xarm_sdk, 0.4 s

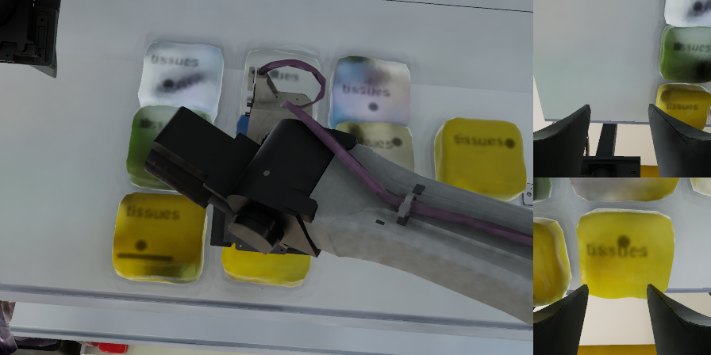R 212 -8 104, 41 -3 -91, -7 -100 0, 55. L 338 236 229, 41 2 -91, -4 -100 -4, 55. Camera 18 9 705, 39 -3 -92, 2 -100 4
right.set_servo_cartesian([211.7, -8.3, 104.4, 179.9, -24.3, -4.1])
right.set_gripper_position(535)
left.set_servo_cartesian([338.4, 236.2, 228.8, -177.4, -24.3, -3.2])
left.set_gripper_position(535)

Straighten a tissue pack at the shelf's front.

right.set_servo_cartesian([215.3, 0.3, 118.8, 182.5, -25.2, -4.7])
right.set_gripper_position(541)
left.set_servo_cartesian([335.8, 236.7, 242.0, -179.7, -26.1, -3.2])
left.set_gripper_position(540)
